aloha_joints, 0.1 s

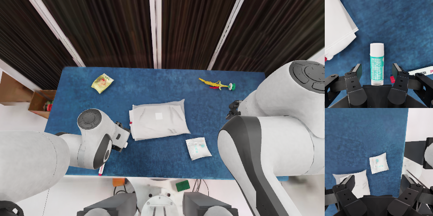R joints 0 -41 1 -154 0 112 46, 323 -243 313, -2 -1 -100, -100 -1 2, 85. L joints -9 6 -1 -163 -1 169 60, 352 190 43, 0 -1 -100, -92 40 0, 56. Camera 193 -12 860, 36 -2 -93, -1 -100 1
[-0.157, 0.105, -0.013, -2.845, -0.009, 2.946, 1.039, 0.66, 0.008, -0.722, 0.016, -2.694, 0.006, 1.952, 0.799, 1.00]

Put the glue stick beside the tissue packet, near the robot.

[-0.154, 0.157, -0.009, -2.831, -0.006, 2.984, 1.042, 0.66, 0.008, -0.722, 0.016, -2.694, 0.006, 1.952, 0.799, 1.00]
